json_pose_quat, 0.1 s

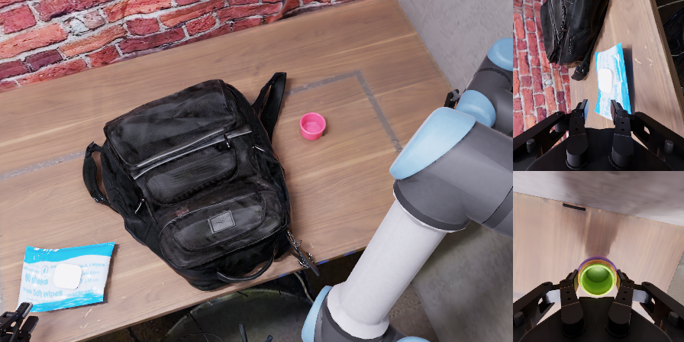R 470 -653 83, 0 0 -100, -98 -17 0, 52. L 353 411 112, 77 -43 -47, -46 13 -88, 35. Camera 14 37 1149, 43 -15 -89, -33 -94 0
{"right": {"position": [0.470, -0.653, 0.083], "rotation": [0.000, -0.766, 0.643, 0.001], "gripper": 0.052}, "left": {"position": [0.353, 0.411, 0.112], "rotation": [0.236, -0.475, 0.715, -0.455], "gripper": 0.035}}

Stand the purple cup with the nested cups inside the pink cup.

{"right": {"position": [0.473, -0.648, 0.095], "gripper": 0.012}, "left": {"rotation": [0.236, -0.475, 0.716, -0.454]}}
